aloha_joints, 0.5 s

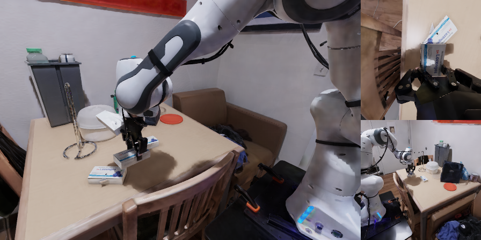R joints 52 28 -19 -112 15 138 108, 513 346 85, -1 3 -100, 100 8 -1, 59. Camera 12 573 481, 68 -61 -42, -65 -76 6
[0.909, 0.492, -0.337, -1.957, 0.263, 2.409, 1.888, 0.67]

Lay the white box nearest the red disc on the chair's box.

[1.009, 0.711, -0.392, -1.632, 0.322, 2.264, 2.433, 0.54]
